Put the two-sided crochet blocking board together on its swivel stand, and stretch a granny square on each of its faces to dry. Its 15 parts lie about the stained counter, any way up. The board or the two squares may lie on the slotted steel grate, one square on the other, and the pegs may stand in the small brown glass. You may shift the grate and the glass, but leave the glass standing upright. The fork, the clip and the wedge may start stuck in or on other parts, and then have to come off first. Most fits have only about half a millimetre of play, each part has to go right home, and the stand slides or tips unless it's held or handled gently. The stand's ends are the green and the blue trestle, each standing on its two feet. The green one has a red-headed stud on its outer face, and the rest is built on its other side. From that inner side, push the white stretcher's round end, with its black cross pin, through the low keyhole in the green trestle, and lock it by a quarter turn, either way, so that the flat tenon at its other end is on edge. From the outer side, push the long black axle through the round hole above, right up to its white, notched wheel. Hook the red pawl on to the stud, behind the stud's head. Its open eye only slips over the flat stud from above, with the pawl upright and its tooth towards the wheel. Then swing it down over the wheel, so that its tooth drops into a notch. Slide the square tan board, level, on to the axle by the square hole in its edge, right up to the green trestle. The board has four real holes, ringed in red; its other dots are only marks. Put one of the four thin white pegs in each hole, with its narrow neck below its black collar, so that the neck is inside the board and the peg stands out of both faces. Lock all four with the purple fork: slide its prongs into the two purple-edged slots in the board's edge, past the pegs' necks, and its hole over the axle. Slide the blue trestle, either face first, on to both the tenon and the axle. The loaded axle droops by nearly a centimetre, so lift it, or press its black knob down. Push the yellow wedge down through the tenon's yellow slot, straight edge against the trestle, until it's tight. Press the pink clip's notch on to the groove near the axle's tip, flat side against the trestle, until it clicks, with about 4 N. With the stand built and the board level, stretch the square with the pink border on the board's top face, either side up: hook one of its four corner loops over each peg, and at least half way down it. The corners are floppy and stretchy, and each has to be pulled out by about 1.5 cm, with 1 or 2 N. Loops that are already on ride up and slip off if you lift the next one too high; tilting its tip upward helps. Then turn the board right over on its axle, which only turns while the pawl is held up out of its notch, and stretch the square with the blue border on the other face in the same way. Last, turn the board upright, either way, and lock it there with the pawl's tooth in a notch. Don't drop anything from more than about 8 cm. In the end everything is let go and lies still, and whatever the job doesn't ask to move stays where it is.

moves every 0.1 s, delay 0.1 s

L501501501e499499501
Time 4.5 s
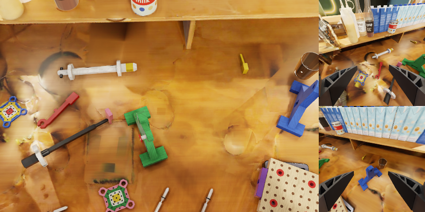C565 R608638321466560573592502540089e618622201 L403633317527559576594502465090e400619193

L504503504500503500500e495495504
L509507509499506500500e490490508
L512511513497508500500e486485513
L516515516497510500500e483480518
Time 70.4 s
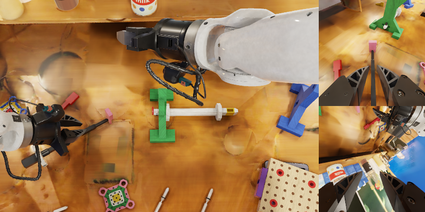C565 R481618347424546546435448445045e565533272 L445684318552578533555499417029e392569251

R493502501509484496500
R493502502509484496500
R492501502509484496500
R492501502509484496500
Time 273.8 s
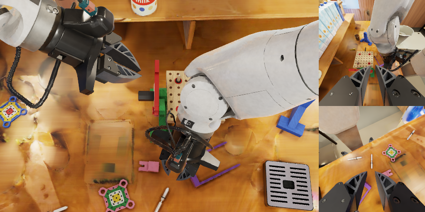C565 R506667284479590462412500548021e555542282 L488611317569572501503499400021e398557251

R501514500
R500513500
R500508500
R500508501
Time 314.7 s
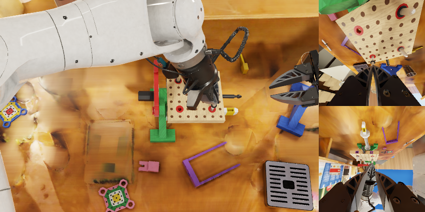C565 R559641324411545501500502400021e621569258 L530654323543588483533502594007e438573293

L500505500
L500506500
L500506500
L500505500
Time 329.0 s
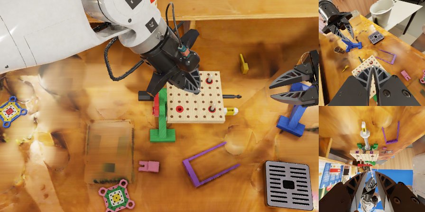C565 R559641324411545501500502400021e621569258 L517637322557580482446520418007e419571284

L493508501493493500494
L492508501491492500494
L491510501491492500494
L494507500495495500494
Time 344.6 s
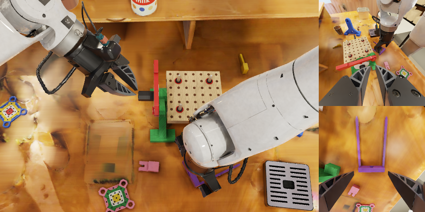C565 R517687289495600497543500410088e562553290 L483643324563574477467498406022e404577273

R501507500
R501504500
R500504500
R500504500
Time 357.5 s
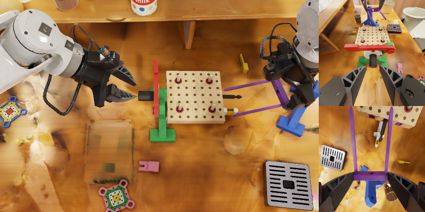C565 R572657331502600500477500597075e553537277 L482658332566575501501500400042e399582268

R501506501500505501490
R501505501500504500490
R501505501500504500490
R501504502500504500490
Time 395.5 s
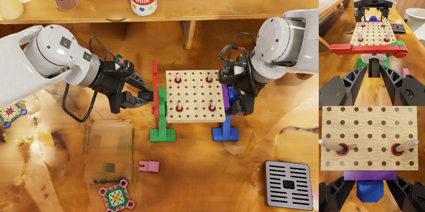C565 R544674333475597499499500600063e587556285 L489667333568573501503499400042e402586273

L503498498
L503498498
L503498499
L503498499
L503498499
L503498499
L503498499
L503498499
L502498499
L502499499
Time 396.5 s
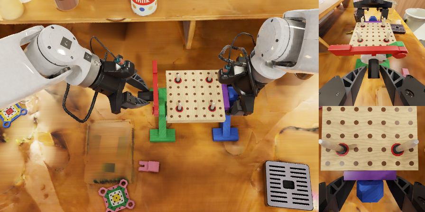C565 R544674333475597499499500600063e587556285 L490666333569573501503499400043e402586272

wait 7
L491490500
L481481500
L476476503
L477477503
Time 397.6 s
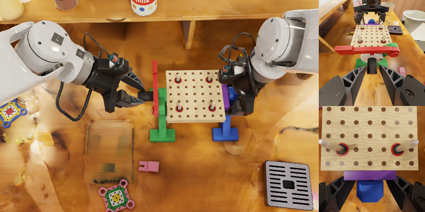C565 R544674333475597499499500600063e587556285 L486662332569572500502498400043e400585270

L486486502
L494495502
L498500500
hold
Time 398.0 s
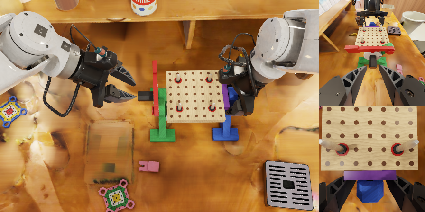C565 R544674333475597499499500600063e587555284 L481657332569572501502499400043e398583267

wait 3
R503488500
R506477500
R507470502
R508471500
R508471501
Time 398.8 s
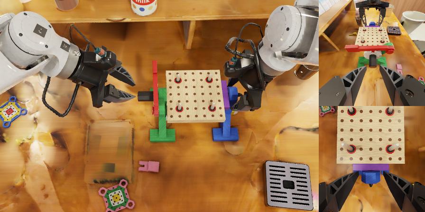C565 R546666333475597499498501600064e589551281 L481657332569573501503499400043e398583267

R508472501
R505475501501500500470
R504478500500500500470
R502487500500500500482
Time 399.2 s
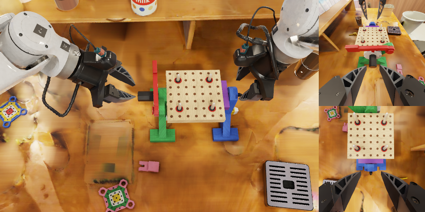C565 R549655333475597499498501600044e591546276 L481657332569573501503499400043e398583267

R501495502
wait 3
R501501501e501500500
R506504503502498498500e500501501
R512508508504496495500e499502502
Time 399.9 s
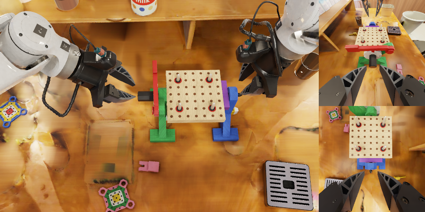C565 R550653334476597500498500600035e591545275 L481657332569573501503499400043e398583267

R518512511506494492500e498503504
R522515515508491490500e497504506
R525516517509489488500e496505507
R527517519509487487500e495505508
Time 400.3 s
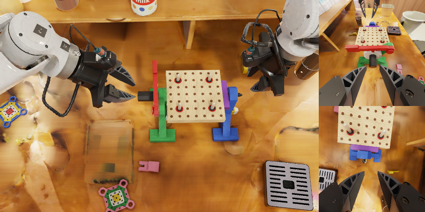C565 R558658339488599508487490599035e590546276 L481657332569573501503499400043e398583267

R527516522510485486500e495506509
R526514526510483486500e495507509
R523513527510480486500e494507509
R520512527511478486500e494508509
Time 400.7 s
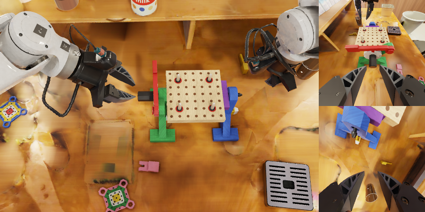C565 R569663350504597523461481590035e588549279 L481657332569573501503499400043e398583267

R514512525510477486500e494508509
R508512523508476487500e493509510
R503512521507475488500e493509510
R499512519506474489500e494509509
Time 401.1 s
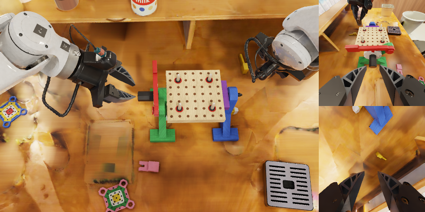C565 R574667361512591540429479567035e586552283 L481657332569573501503499400043e398583267

R495514514504474490500e494509509
R492514510503474490500e494509508
R489515505502475491500e494508508
R487516502501477493500e495508507
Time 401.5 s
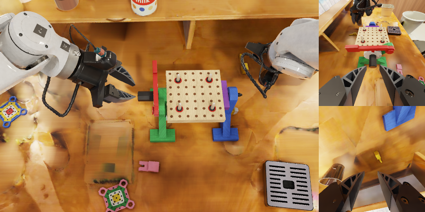C565 R572672367507586550407488534035e584555286 L481657332569573501503499400043e398583267

R488516499500479493500e495508506
R489515496499481494500e496507505
R490514495498483495500e496506505
R493511495498487496500e497505504
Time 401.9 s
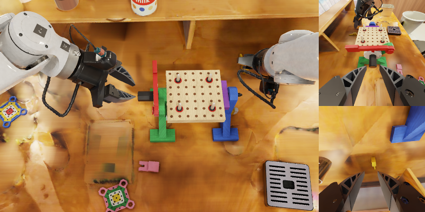C565 R566678367500586552400497504035e582558289 L481657332569573501503499400043e398583267

R494509496499491497500e498504503
R496506497499494499500e498502502
R498503498e499501501
hold
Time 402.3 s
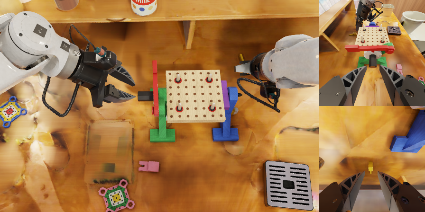C565 R564681365496586550400500492035e582560290 L481657332569573501503499400043e398583267

hold
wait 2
R500505503
R500510506501501499500
R498513505
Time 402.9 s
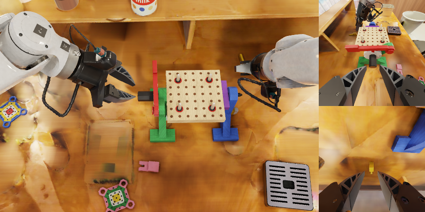C565 R565682366497586550400500492035e581561290 L481657332569573501503499400043e398583267

R497511505
R498509505
R498508504
R498508503
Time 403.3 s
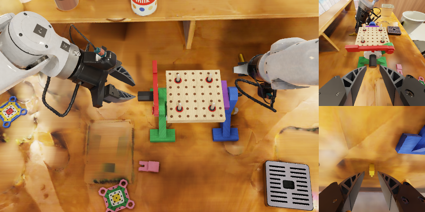C565 R565686368497586551400501493035e580565292 L481657332569573501503499400043e398583267

R498507504
R497507504
R498505502
R498504501
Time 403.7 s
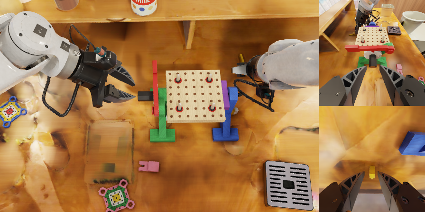C565 R565689369497586551400501493035e579567294 L481657332569573501503499400043e398583267

R498504502
R497505503
R497504503
R497504502
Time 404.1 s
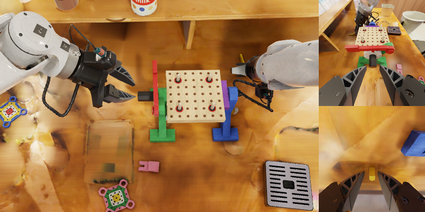C565 R565690370497586551400501493035e579569294 L481657332569573501503499400043e398583267

R498504502
R498505502
R498505502
R497505502
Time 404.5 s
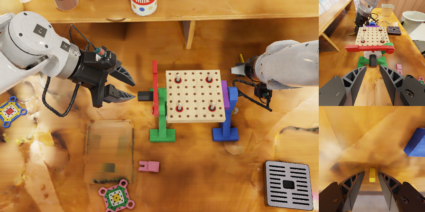C565 R565692371497586551400501493035e579571295 L481657332569573501503499400043e398583267

R497504502
R497504502
R497504502
R498502501
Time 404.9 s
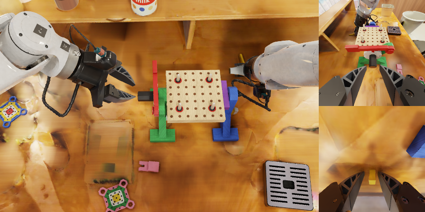C565 R565694372497586551400501493035e578572296 L481657332569573501503499400043e398583267

R498501500
R498500500
hold
hold
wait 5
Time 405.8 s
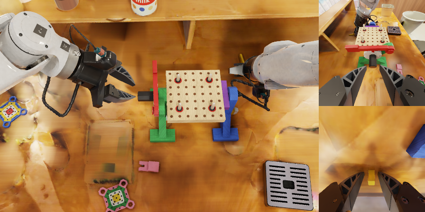C565 R564694372497586551400501493035e578573296 L481657332569573501503499400043e398583267

hold
R500501500500500501465
R500501500500500500465
R501500500500500500479
R501500500500500500487
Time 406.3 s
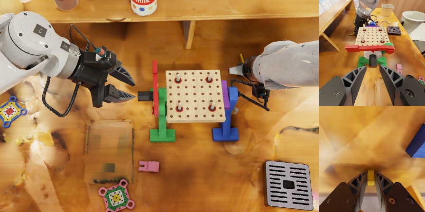C565 R564694372497586551400500493014e578572296 L481657332569573501503499400043e398583267

R501500500500500500487
R501500500500500500487
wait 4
R501487499500501500490
R500474498499502501490
R499475496495505505490
R499485491492509508490
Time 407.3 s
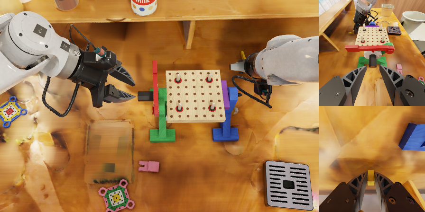C565 R564688371496587549400498495014e579568294 L481657332569573501503499400043e398583267

R497491490490511510490
R496492490489511510490
R497492491490511510490
R497492491490512510490
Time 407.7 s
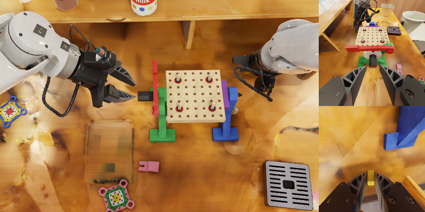C565 R563685366490593535402485511014e583566292 L481657332569573501503499400043e398583267

R498493490489512511490
R497492491490511511490
R498493491490512510490
R497493490489512510490
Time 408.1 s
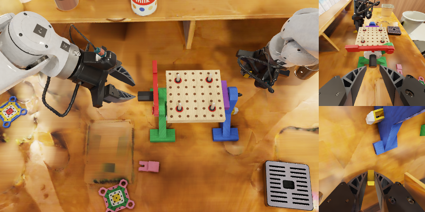C565 R562683361480595522409474531014e587566290 L481657332569573501503499400043e398583267

R498493490489511510490
R498495489489511510490
R498495489489512511490
R498495489489512511490
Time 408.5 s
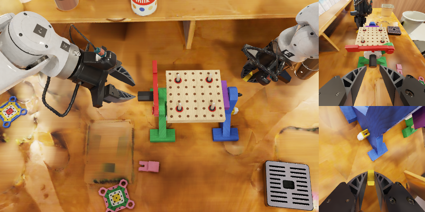C565 R560680356468594510420467550014e591567289 L481657332569573501503499400043e398583267

R499495489489511510490
R498495489489511510490
R497495489489512510490
R498495488489512510490
